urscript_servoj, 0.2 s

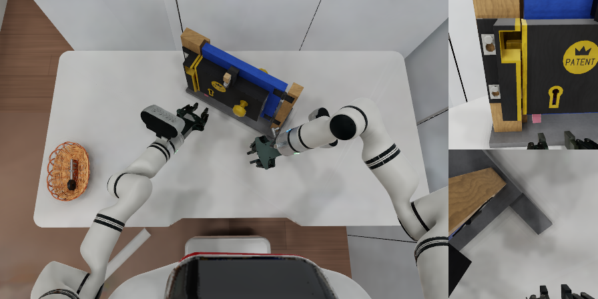R joints 38 100 -109 -77 67 78 102, 328 -75 101, 0 46 -89, -95 -29 -15, 20. L joints -10 -122 107 76 140 21 -151, 470 78 103, 74 -43 -51, -49 -87 2, 28. Camera 147 19 872, 25 -1 -97, -2 -100 1
servoj([0.6557, 1.7521, -1.9007, -1.3446, 1.1646, 1.3558, 1.7844]) # right
rq_move(169) # right
servoj([-0.1661, -2.1375, 1.8612, 1.3290, 2.4450, 0.3738, -2.6411]) # left
rq_move(138) # left

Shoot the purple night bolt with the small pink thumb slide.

halt
